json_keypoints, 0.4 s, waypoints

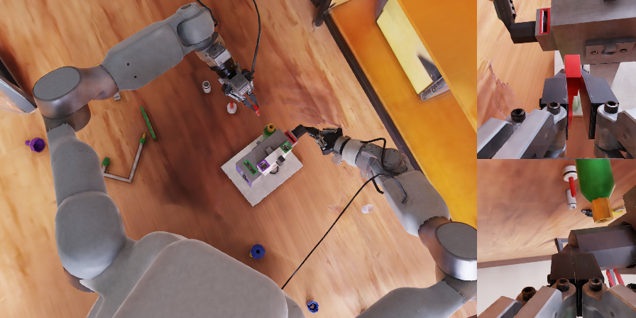R 535 -12 222, 15 86 -49, -97 23 10, 0. L 488 139 328, -16 -69 -71, -91 38 -16, 10. Camera 122 3 1427, 19 10 -98, 46 -89 0
{"right": {"points": [516.3, -115.3, 281.2, 544.2, -14.7, 221.3, 524.8, -10.1, 223.3]}, "left": {"points": [507.3, 222.0, 412.6, 474.3, 145.1, 325.3, 501.4, 133.7, 330.1]}}

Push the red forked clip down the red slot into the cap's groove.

{"right": {"points": [511.8, -111.2, 280.6, 537.6, -9.7, 221.1, 518.1, -5.5, 223.2]}, "left": {"points": [520.8, 179.1, 425.3, 487.9, 96.2, 344.4, 506.2, 88.7, 347.1]}}
